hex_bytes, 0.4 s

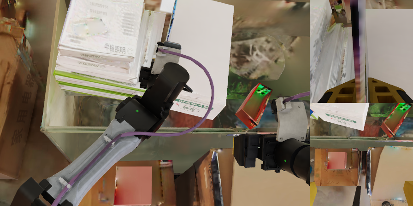R 287 551 146, -4 89 46, 100 2 6, 93. L 93 651 381, 15 43 89, 99 1 -17, 4. Camera 856, 10 92 38, 99 -11 0

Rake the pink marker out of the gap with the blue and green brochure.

8008008008008008000007A87FD6EB7FC74D817FFF
